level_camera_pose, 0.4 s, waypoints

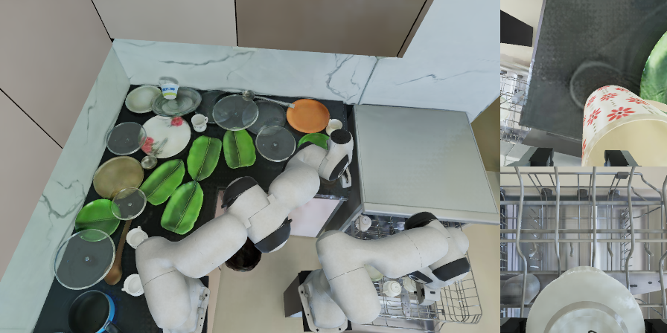R 775 1540 199, 0 100 -1, -10 -1 -99, 76. L 371 1142 602, 23 97 5, -15 -1 99, 33. Camera 1250, -1 88 48, 100 1 0
R694885300500600499490499401076 L593786401523597505485499599033

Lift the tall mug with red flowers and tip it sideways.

R693872300500600500490500401078 L596795403525597507485497599034
